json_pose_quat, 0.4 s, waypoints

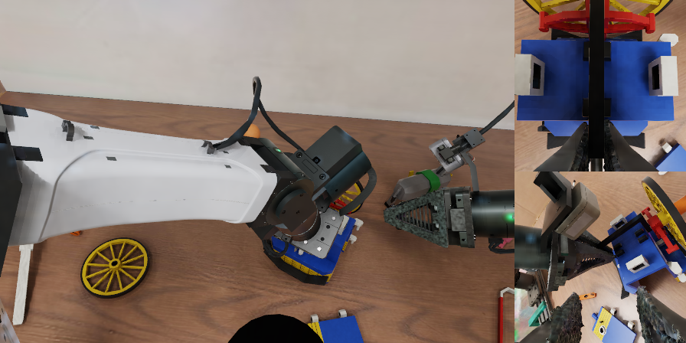R 279 -175 195, 24 85 -47, 65 -50 -57, 39. L 297 -61 113, 43 -23 -87, -45 -89 2, 8. Camera -25 2 567, 70 4 -71, 9 -100 3
{"right": {"position": [0.279, -0.175, 0.195], "rotation": [0.433, -0.822, -0.247, -0.278], "gripper": 0.039}, "left": {"position": [0.297, -0.061, 0.113], "rotation": [0.067, 0.942, -0.220, 0.245], "gripper": 0.008}}

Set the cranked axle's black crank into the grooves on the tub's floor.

{"right": {"rotation": [0.432, -0.819, -0.251, -0.280]}, "left": {"position": [0.297, -0.060, 0.107], "rotation": [0.066, 0.942, -0.218, 0.248], "gripper": 0.000}}
